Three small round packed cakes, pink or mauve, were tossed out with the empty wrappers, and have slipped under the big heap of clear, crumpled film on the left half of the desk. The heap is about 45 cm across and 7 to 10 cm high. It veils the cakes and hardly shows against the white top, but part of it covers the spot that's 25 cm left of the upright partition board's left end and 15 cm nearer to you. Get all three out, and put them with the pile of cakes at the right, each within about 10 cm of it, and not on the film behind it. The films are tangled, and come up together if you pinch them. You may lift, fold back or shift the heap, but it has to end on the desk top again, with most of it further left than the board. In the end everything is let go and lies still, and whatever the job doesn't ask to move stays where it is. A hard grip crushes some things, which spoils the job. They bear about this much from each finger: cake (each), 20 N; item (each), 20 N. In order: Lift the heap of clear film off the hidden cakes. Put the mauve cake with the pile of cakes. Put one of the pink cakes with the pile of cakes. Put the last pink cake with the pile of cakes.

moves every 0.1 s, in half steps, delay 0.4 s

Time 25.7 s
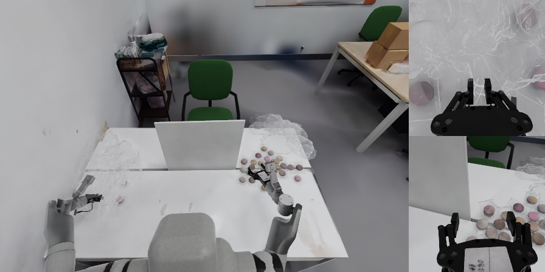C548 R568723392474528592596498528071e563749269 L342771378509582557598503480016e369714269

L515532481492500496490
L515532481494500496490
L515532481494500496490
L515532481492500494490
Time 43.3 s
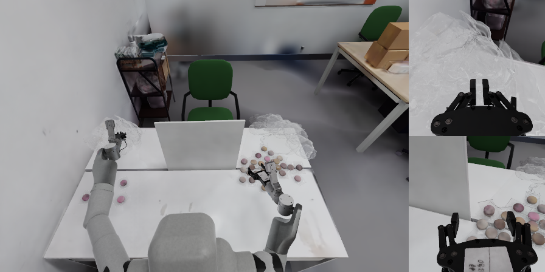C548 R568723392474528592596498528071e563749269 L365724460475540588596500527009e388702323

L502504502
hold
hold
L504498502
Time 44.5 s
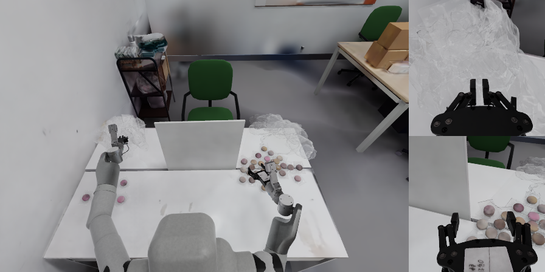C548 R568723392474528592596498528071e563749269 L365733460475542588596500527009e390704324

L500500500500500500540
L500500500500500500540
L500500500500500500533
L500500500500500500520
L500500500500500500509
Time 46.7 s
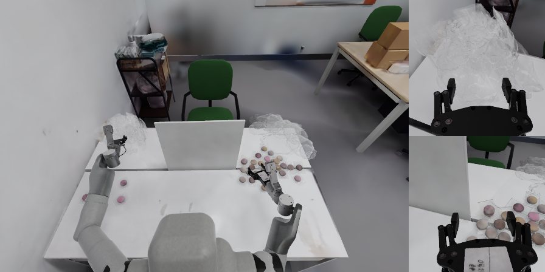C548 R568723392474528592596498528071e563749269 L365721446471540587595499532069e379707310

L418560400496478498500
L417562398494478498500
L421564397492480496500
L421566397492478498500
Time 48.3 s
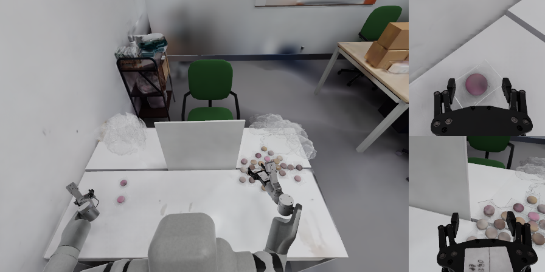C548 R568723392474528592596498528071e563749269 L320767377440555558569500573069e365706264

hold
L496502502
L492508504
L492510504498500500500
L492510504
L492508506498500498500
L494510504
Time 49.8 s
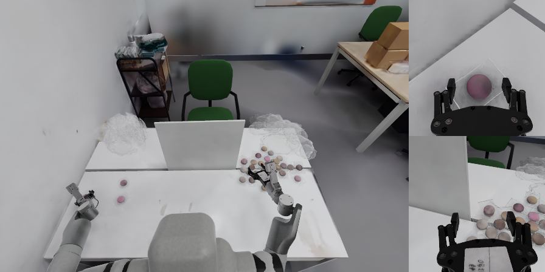C548 R568723392474528592596498528071e563749269 L317772379440557556568500573069e367710266

L496512502
L498514502500500500495
L500512502500502500495
L498512502
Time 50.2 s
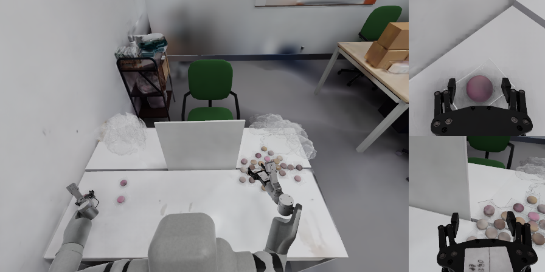C548 R568723392474528592596498528071e563749269 L316775379441558555568499573066e368712268

L498508500500500500493
L500504500500498500495
L500500502500500500493
L500500502500500500493
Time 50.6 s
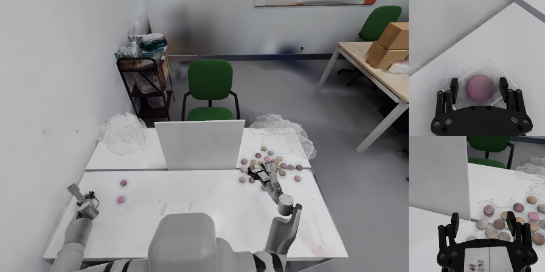C548 R568723392474528592596498528071e563749269 L316777380441558556568499573061e368713269

L498500500500500500493
L498500500500500502493
L500500500500500502493
L500500500500500500493
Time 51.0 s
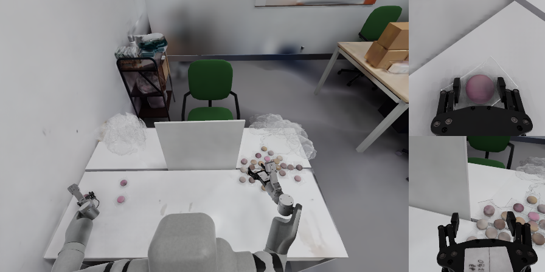C548 R568723392474528592596498528071e563749269 L316778380441558556568499573052e369714269

L500500500500500500493
L500500500500500500494
L500500500500500500495
L500500500500500500495
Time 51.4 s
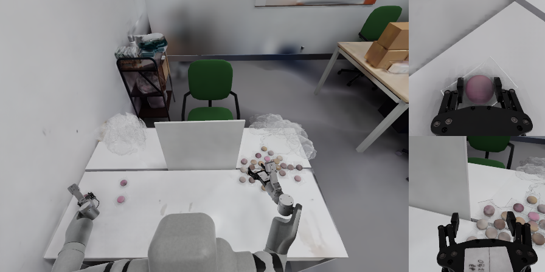C548 R568723392474528592596498528071e563749269 L315778380440558556568500573043e369714269

L500500500500500500506
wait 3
L514472499
L526444499502500504500
L562434503504510506500
L596448504504518504500
L622472505502526502500
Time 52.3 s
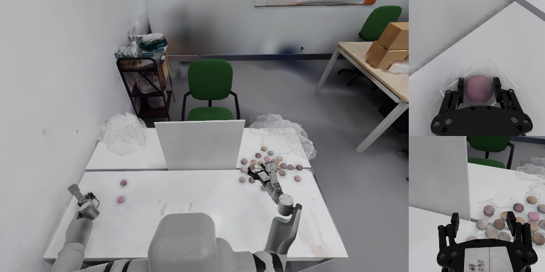C548 R568723392474528592596498528071e563749269 L316777380440558555568500573042e368713268

L634492506500530500500e503502474
L638500506498530502500e509514478
L640502506500530500500
L642502506500532498500
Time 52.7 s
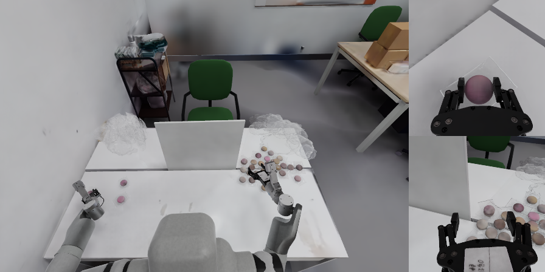C548 R568723392474528592596498528071e563749269 L331766381444555562574499568042e366707264

L642504504500532498500
R520500493500504500500 L642502506500532500500e516532499
R539500486500510500500 L642500508500530500500e520542503
R559500479500516500500 L643498510502530498500
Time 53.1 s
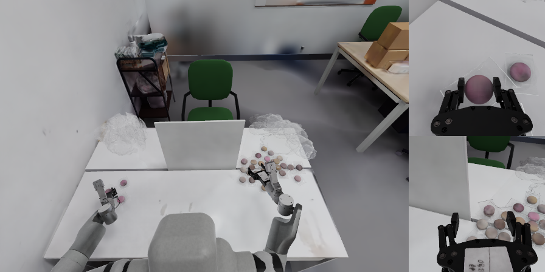C548 R568723392474528592596498528071e563749269 L359765383458554573587500550042e367708261

R571500475500518500500 L641496510502530498500
R577500475500518500500 L642496508500530498500
R577500475500518500500 L642496508500530498500
R569502475500518500500 L642494508502530500500e541558524
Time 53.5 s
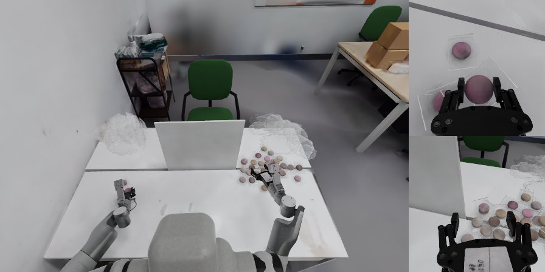C548 R571723391477528593597498525071e563749268 L384765383473555579595501532042e369713261

R561504477500516500500 L642496506502530500500e547560526
R541502486500510500500 L646498506500530496500
R526502493500506500500 L644496506500530498500
R512502495 L642496506502530498500
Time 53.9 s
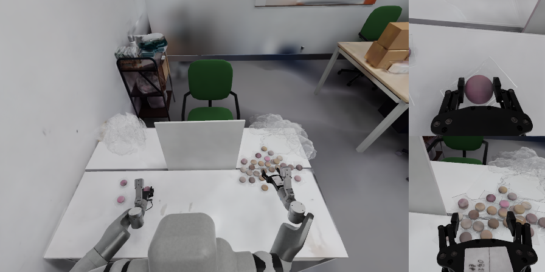C548 R586723386489528595599498512071e562749265 L412765385491555583599501511042e373720265

R504502498 L642498506500530498500
L640498504500528500500e566544545
L642496506502528500500e570542547
L644500502498528498500
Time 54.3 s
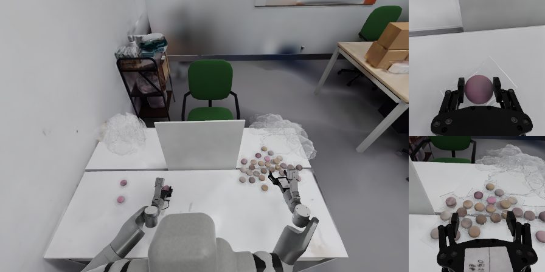C548 R595723383497528596600497504071e562749264 L445765386511554583599501486042e384732274

L640498502500528498500
L640496504502528498500
L640502502500528500500
L640500502500528502500e580510555
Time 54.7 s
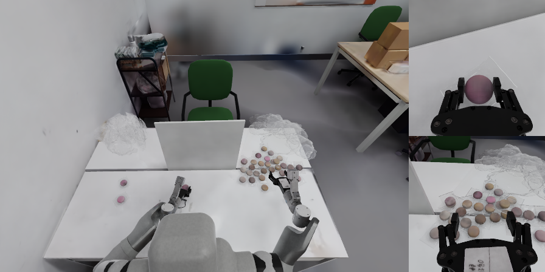C548 R596723383497528596600497504071e562749264 L474765387528555579594501466042e396740284

L640498500500528502500e584504550
L640500500498528500500
L638500502500528500500
L636498504502528500500
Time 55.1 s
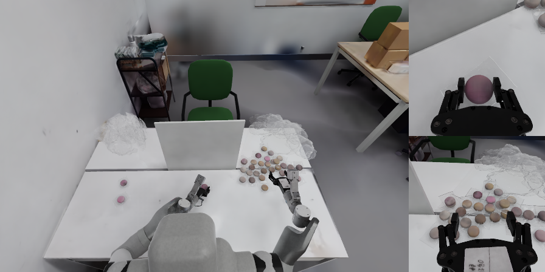C548 R596724383497528596600497504071e562749264 L502765387543555572585501448042e410742296

L638498502500528500500
L620510505500522502500
L604522507500518504500
L564540507498512504500
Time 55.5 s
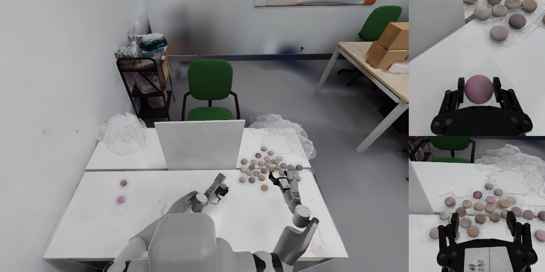C548 R596724383497528596600497504071e562749264 L531766387557555561573500431042e426741307

L532544511
L513548511498500504500
L512542505
L508520504500500502514
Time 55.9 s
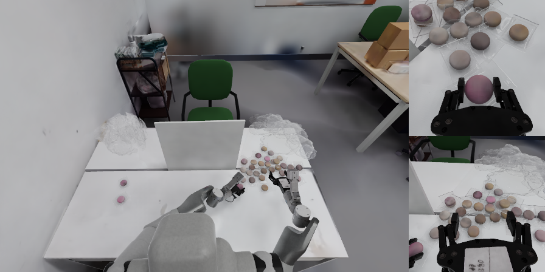C548 R596724383497528596600497504071e562749264 L555769387565556551561500421042e441734316

Re508498496 L502506500500500502513
Re508498496 L500500500500500502508
hold
hold
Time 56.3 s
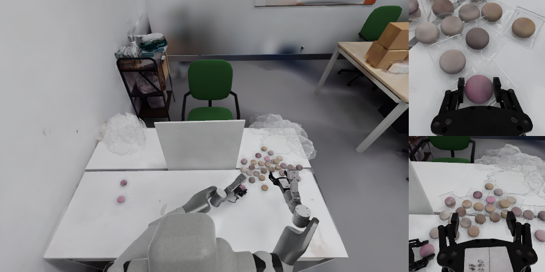C548 R596724383497528596600497504071e562749264 L558778389565558550561500421043e446732318

hold
hold
hold
hold
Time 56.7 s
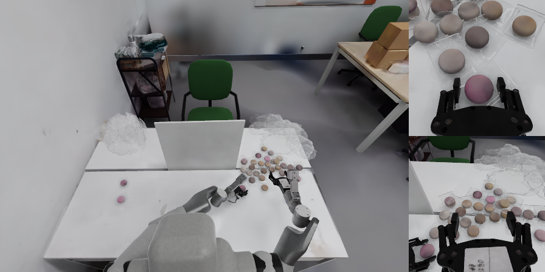C548 R596724383497528596600497504071e562749263 L558778389564559550561501421054e446731319

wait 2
L496470496502500498500
L492442494502500496500
L456432492502494494500
L418436494502488494500
L385466491502484494500
L371488490502480496500
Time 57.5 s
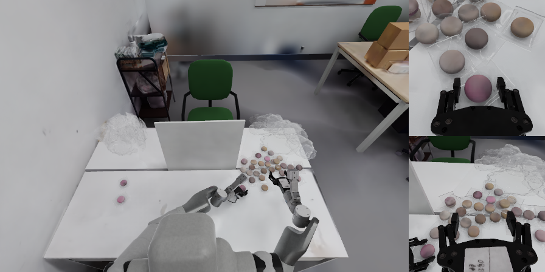C548 R596724383497528596600498504071e563749263 L558776388564559550561501421054e446731319

L363504488498480500507
L365500488498480498507
L364498492500480498507
L363500488500480500500
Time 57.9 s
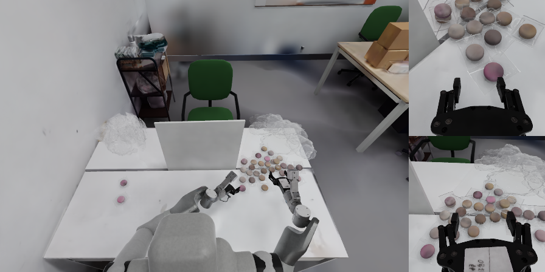C548 R596724383497528596600498504071e563749263 L540764387561555557568501427054e430736314

L361498490500478500500
L363500490500476498500
L361502490500474500500e434496415
L361504488500474500500e442492412
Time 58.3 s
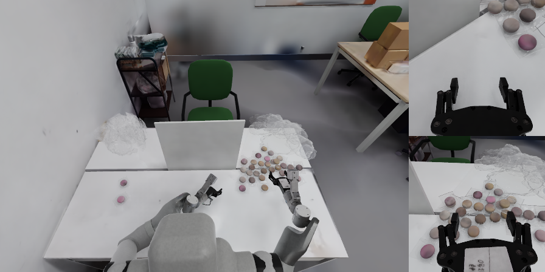C548 R596724383497528596600498504071e563749263 L512764385553555565578500437061e411740302

L363504486500472500505
L361504488500472500505
L363504486498472500500
L359506486498468502500
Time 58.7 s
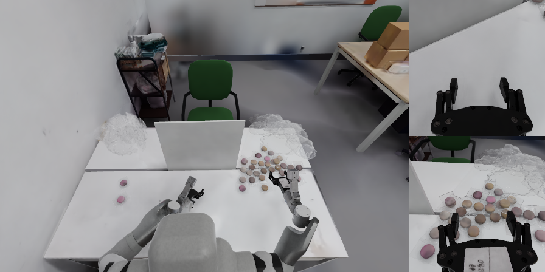C548 R596724383497528596600498504071e563749263 L488763384542555572586500449062e397740289

L363506486500466500500e471472425
L363508486500466500500e481474427
L361510484498464500500
L363510484498464500500
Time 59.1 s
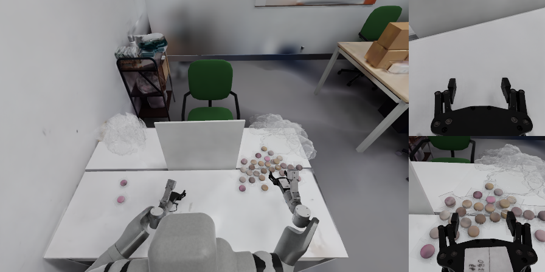C548 R596724383497528596600498504071e563749263 L456764381525555580596500471067e385733272

L363510484500462502500
L363510484498462502500
L363512484498462500500e514500457
L361508486500460502500e522510463
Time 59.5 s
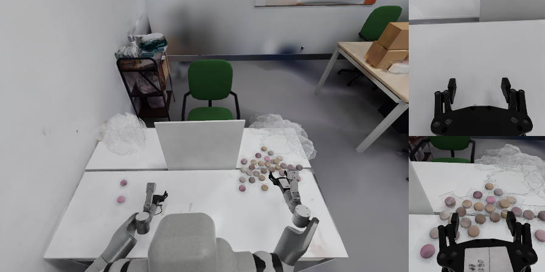C548 R596724383497528596600498504071e563749263 L428765379504555583600499496067e380728259

L365512484498460500500
L369508486500462500500
L393504489500470500500
L422506491500476500500e518516497
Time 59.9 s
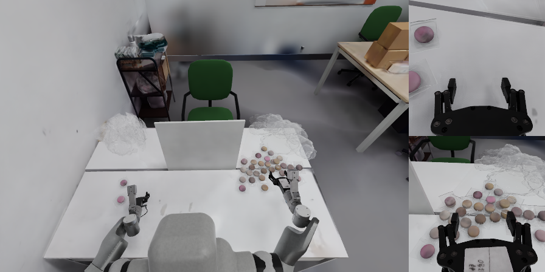C548 R596724383497528596600498504071e563749263 L400767376480555581597500524067e380725251

L454502496500486500500e516514499
L476500499500494500500
L488496501
L496496500
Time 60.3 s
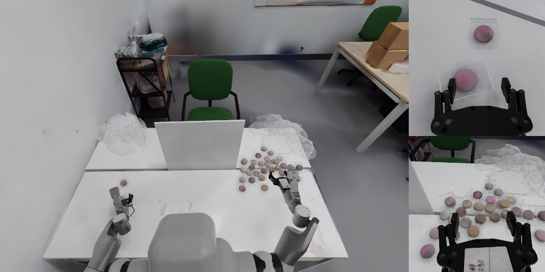C548 R596724383497528596600498504071e563749263 L377769373462556573589500546067e383727248

hold
hold
hold
L496502504500500498500
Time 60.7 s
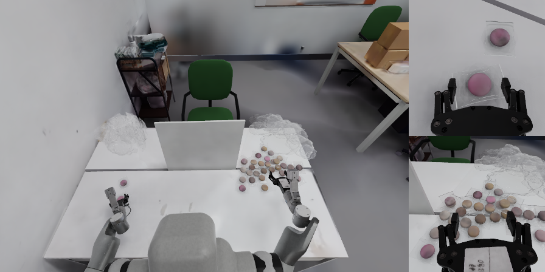C548 R596724383497528596600498504071e563749263 L372770373458556571586500550067e384728248

L494506508498498496500
L492504508
L496504508
L498512506498500498500
L498510506
L498508504
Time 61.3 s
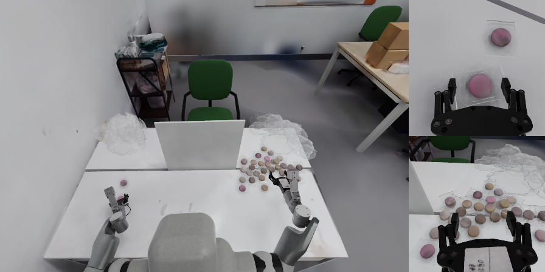C548 R596724383497528596600498504071e563749263 L371770374458557571586500551067e384729249

L500512504
L500510504
L500510502500500500495
L500510504500500500495
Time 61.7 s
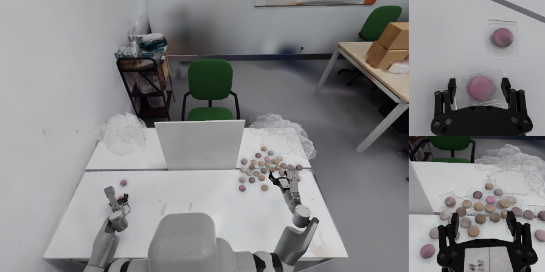C548 R596724383497528596600498504071e563749263 L370772374459558570586499551067e384729250

L500510504500500500494
L500504502502500500493
L500500502502500500493
L502500500500500500493
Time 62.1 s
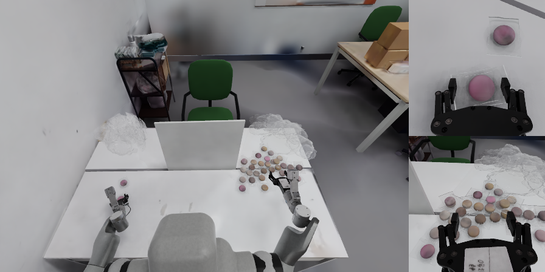C548 R596724383497528596600498504071e563749263 L370774375459559570586500551064e385730251

L502500500500500500493
L500500500500500500493
L500500502500500500493
L500500500500500500493
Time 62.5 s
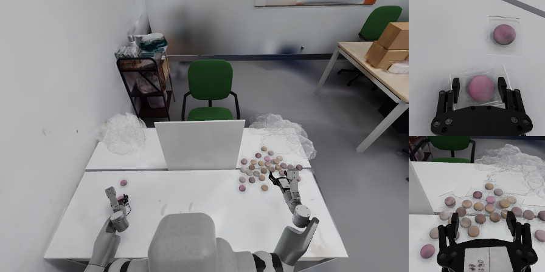C548 R596724383497528596600498504071e563749263 L370775375459558570586500551055e385730251

L500500500500500500493
L500500500500500500493
L500500500500500500494
L500500500500500500495
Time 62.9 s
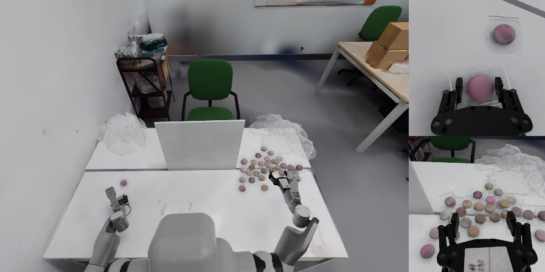C548 R596724383497528596600498504071e563749263 L370775375459558570586500551046e385730251

hold
hold
L500500500500500500506
hold
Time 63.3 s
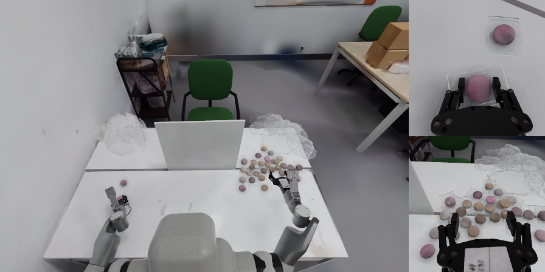C548 R596724383497528596600498504071e563749263 L370775375459558570586500551040e385730251

hold
hold
L500500500500500500514
L500500500500500500507
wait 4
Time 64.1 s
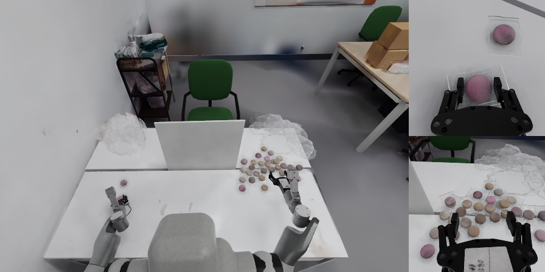C548 R596724383497528596600498504071e563749263 L370775375459558570586500551047e385730251

hold
L500504500
L498508500
L498512500
L498512502
L500508502500500500495
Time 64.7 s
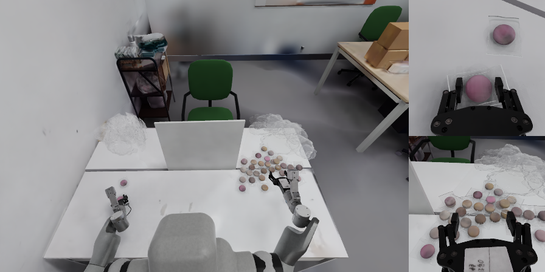C548 R596724383497528596600498504071e563749263 L370775375459558570586500551048e385730251

L500500502500500500495
L500498502500500500493
L500498502500500500493
L500498500500500500494
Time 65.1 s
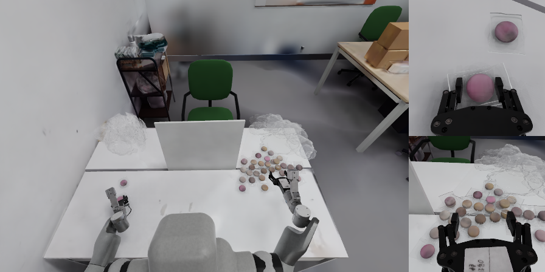C548 R596724383497528596600498504071e563749263 L370777375459559570586500551047e385730251

L500500500500500498495
L500500500500500500495
L500500500500500500495
L500500500500500500506
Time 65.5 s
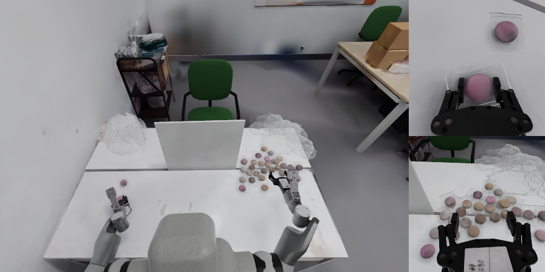C548 R596724383497528596600498504071e563749263 L370777375459559570586500551041e385730251

hold
hold
hold
L512472497502500502500
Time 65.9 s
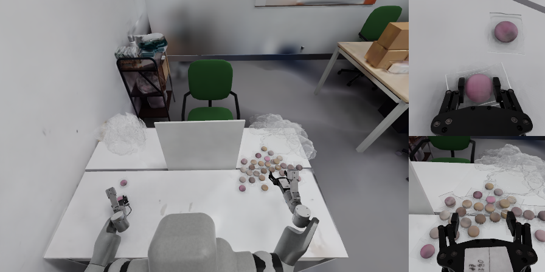C548 R596724383497528596600498504071e563749263 L370777375459559570586500551041e385730251

L524446495504500502500
L560438503506510502500
L588442508506520502500
L615466517504530500500
L627488522502536500500e505510514
L635496526500540500500e507514522
L637496526500540500500
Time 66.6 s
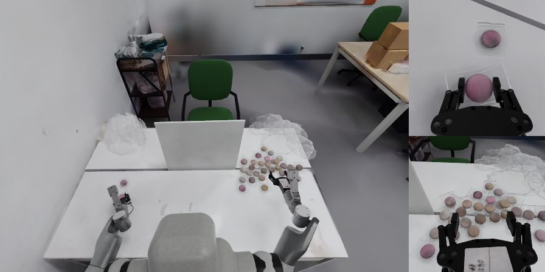C548 R596724383497528596600498504071e563749263 L378767375461556573588499548041e385730251

L635492528502540500500
L635492528502540500500
L633492528502538500500
L633494526502538498500e526530553
